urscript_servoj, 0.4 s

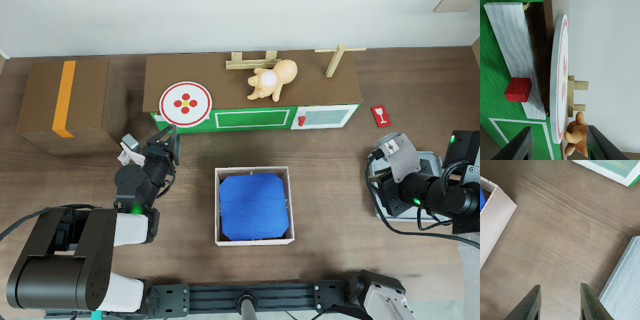R joints -17 59 62 -69 -21 -39, 228 -254 231, 45 23 -86, 45 -89 0, 23. L joints -4 98 17 75 16 -89, 385 181 143, 94 -33 -11, 11 -3 99, 35. Camera 68 28 791, 35 -1 -94, -3 -100 0
servoj([-0.2950, 1.0300, 1.0833, -1.2113, -0.3642, -0.6876]) # right
rq_move(194) # right
servoj([-0.0742, 1.7150, 0.2950, 1.3075, 0.2859, -1.5464]) # left
rq_move(159) # left

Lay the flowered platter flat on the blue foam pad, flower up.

rq_move(192) # right
servoj([-0.0872, 1.7890, 0.3760, 1.2971, 0.2664, -1.5424]) # left
